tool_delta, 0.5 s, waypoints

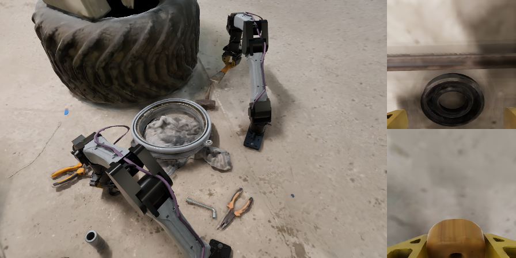R 206 738 1101, -6 99 -9, 77 0 -64, 35. L -285 771 382, 1 100 -2, 99 -2 -15, 67. Camera 799, 0 76 65, 100 0 0

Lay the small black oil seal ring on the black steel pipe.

R430487437528505496465 L502499516501501499501
